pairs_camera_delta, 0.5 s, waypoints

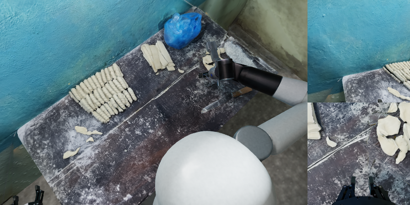R 271 -143 1050, -8 -5 100, 99 -12 7, 28. L -453 329 700, -43 -70 58, 89 -42 16, 69. Camera 1021, 0 -37 -93

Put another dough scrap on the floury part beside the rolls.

R: position x=+98 y=-16 z=+38 rotation rx=-0.9 ry=+8.5 rz=+18.8 grip=+1 | L: position x=+0 y=+0 z=+0
